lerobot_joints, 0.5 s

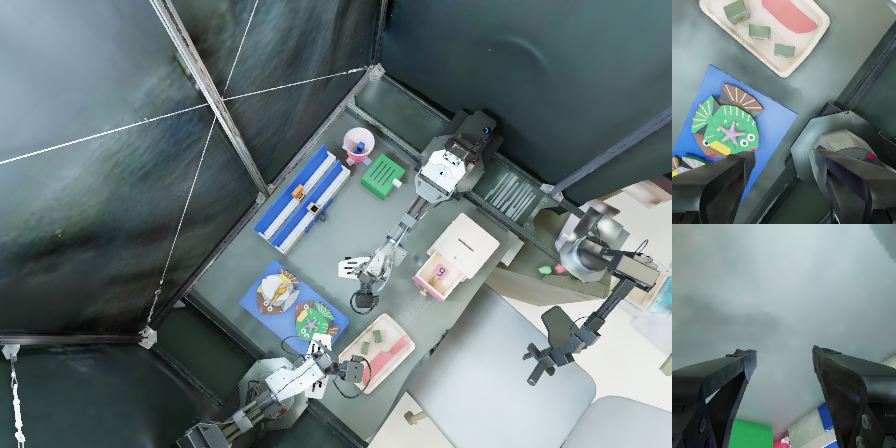R joints 1 30 -12 -14 76 -32, 39 -1 74, 24 -9 -97, 77 62 13, 45. L joints -17 -34 31 0 92 42, -44 296 232, -1 0 -100, -51 86 0, 52. Camera -40 195 1511, 14 -17 -97, -78 -62 -1
{"right_j1.pos": 1.2, "right_j2.pos": 30.4, "right_j3.pos": -12.0, "right_j4.pos": -14.3, "right_j5.pos": 76.5, "right_j6.pos": -31.5, "right_grip.pos": 74, "left_j1.pos": -16.6, "left_j2.pos": -33.6, "left_j3.pos": 30.9, "left_j4.pos": -0.2, "left_j5.pos": 92.2, "left_j6.pos": 42.1, "left_grip.pos": 85}

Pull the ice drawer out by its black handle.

{"right_j1.pos": -3.4, "right_j2.pos": 26.5, "right_j3.pos": -5.0, "right_j4.pos": -21.4, "right_j5.pos": 70.0, "right_j6.pos": -46.6, "right_grip.pos": 75, "left_j1.pos": -16.6, "left_j2.pos": -33.6, "left_j3.pos": 30.9, "left_j4.pos": -0.2, "left_j5.pos": 92.2, "left_j6.pos": 42.1, "left_grip.pos": 86}
